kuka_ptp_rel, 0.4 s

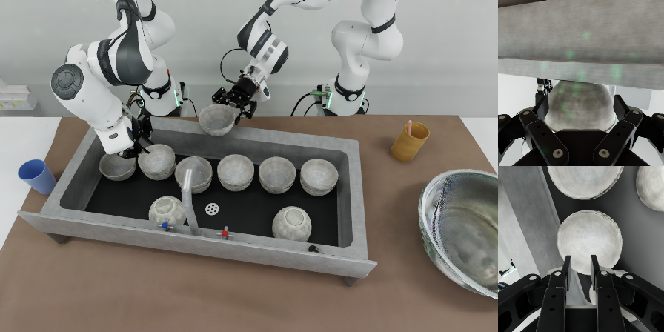R joints 44 -3 -41 -120 9 102 -62, 455 -328 169, -29 17 -94, 84 -42 -34, 25. L joints -29 5 -48 -146 131 114 25, 316 -109 147, 87 -49 -10, 49 87 -1, 87. Camera 1046 -44 895, -58 2 -81, 1 100 2

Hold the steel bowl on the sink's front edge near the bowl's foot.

R: PTP_REL {A1 -2.77, A2 3.88, A3 -2.47, A4 0.88, A5 1.15, A6 1.52, A7 -6.75}
R: GRIP(25.8)
L: PTP_REL {A1 -0.13, A2 0.92, A3 0.16, A4 0.04, A5 0.46, A6 -0.79, A7 -0.11}
